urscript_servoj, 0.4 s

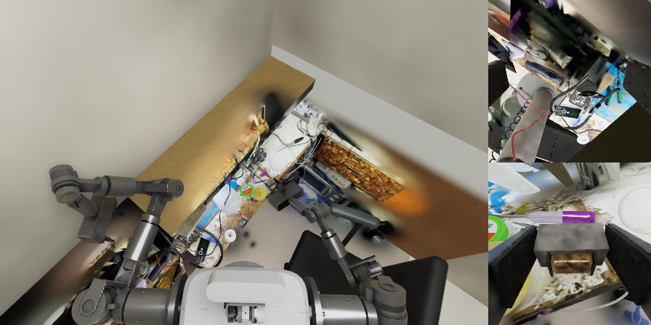R joints 122 -73 -121 -85 38 44 -9, 589 -130 55, 72 51 -48, 58 -82 0, 50. L joints -1 102 -119 -114 129 140 34, 256 510 343, -4 2 -100, 100 -2 -4, 94. Camera 26 6 1325, 48 1 -88, 3 -100 0
servoj([2.1270, -1.2715, -2.1048, -1.4888, 0.6700, 0.7714, -0.1531]) # right
rq_move(120) # right
servoj([-0.0123, 1.7858, -2.0796, -1.9947, 2.2600, 2.4510, 0.6010]) # left
rq_move(1) # left

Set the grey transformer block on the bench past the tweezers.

servoj([2.3675, -1.2587, -2.2077, -1.1113, 0.9760, 0.6420, -0.3732]) # right
rq_move(234) # right
